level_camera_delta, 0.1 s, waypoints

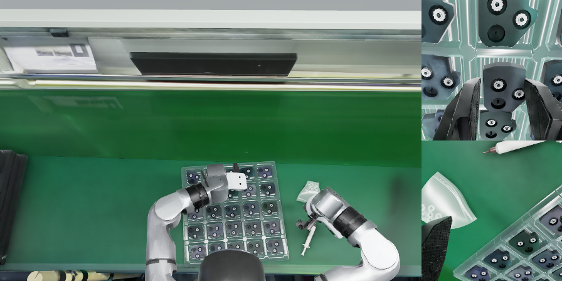R 266 969 166, 0 100 0, -68 0 -73, 82. L 3 1029 244, 0 100 -2, 9 -2 -100, 33. Camera 1057, -1 93 37, 100 1 0

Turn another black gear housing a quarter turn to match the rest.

R500500500499499500501 L500499502501500500494
